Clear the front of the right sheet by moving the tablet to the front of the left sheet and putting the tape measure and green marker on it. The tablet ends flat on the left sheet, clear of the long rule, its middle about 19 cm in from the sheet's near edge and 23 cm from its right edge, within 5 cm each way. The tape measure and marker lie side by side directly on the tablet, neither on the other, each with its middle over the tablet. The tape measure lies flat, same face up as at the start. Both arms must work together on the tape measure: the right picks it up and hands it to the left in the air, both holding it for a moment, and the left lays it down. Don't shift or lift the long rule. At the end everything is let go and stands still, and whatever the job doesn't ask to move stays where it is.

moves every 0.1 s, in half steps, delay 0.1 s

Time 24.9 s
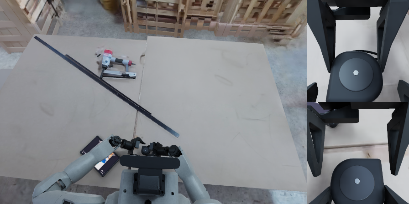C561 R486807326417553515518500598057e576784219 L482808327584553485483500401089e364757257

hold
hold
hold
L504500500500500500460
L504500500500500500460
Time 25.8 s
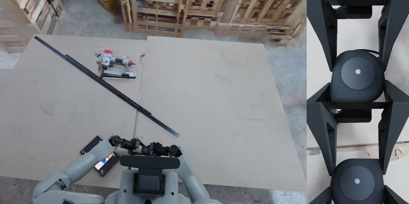C561 R486807326417553515518500598057e576784219 L482808327583553486483500401058e364758257

hold
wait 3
R500500498500500500534 L500500500
R500500498500500500534
R500500500500500500530 L500498500
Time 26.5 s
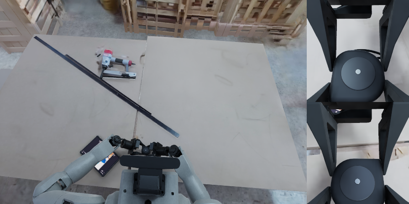C561 R486807326417553515518500598070e576784219 L482808327583553486483500401058e364758257

R502504500500500498510 L500496496
R514496497 L476490499
R526488495 L452484500
R548474492 L418482498500490502490
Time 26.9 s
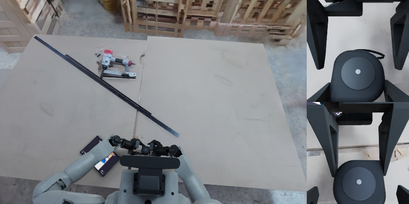C561 R486805326416553515518500598088e577783219 L480808327584553486484500401058e363756256

R540482494 L426492498500486504490
R545482488 L421498484498482502490
R527488489 L443498481498486500490
R552482489 L447500475498482500490
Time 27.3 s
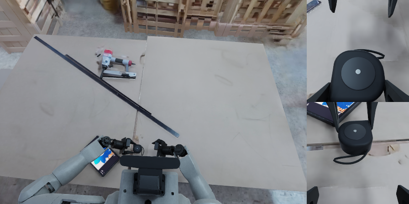C561 R494800325417553516518499598088e582781218 L466805329584553496495501400058e354746251

R538488492 L443504479498478502490
R560482491 L439496485500474500490
R538488490 L439504475498476500490
R552490491 L441508473496476500490e464434462
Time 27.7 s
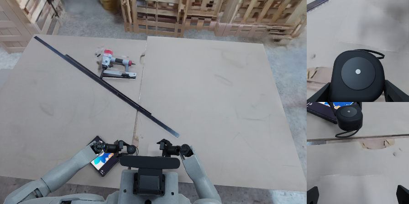C561 R503796325417553516518499598088e587779216 L455805327584553511512501401058e346735244

R532496492 L443504475496476500490e466432470
R548492494 L441502477498474500490
R532496494 L440504471498472500490
R534498494 L436506471496474502490
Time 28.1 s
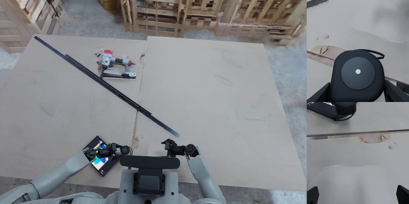C561 R511794324417553516518499598088e591777214 L445805325581552526530500405058e340723239

R516500495 L435504475498474502490
R524498495 L437502473498474502490
R518498495 L439502475496474502490
R512502495 L418502470496464500490
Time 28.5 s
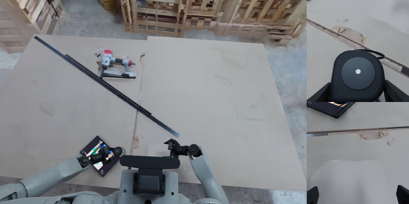C561 R515793324417553516518499598088e593776213 L432806322574553542550500413058e334705242

R502502498 L396502469498454500490
L392522469498454502490e497418550
R500502496 L392540469498454502490e499462516
L441550479498478502490
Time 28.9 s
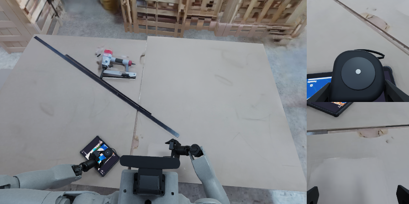C561 R516793324417553516518499598088e594775213 L415808318559553561572500431058e332691249

L490546501
L509528512
L506524504
L502512502
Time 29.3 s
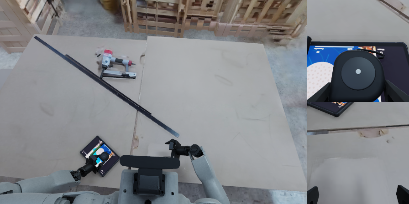C561 R516793323417553516518499598088e594775212 L410817316555554564577499436058e333697244

L500500506
L500496506
L500496506
L500496506
L500496506
L500498504
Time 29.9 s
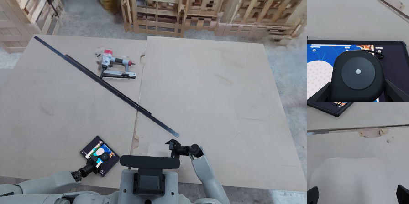C561 R516793323417553516518499598088e594775212 L411818316555553564577498436058e333699242

hold
hold
hold
L500500502500500500523
L500500502500498500523
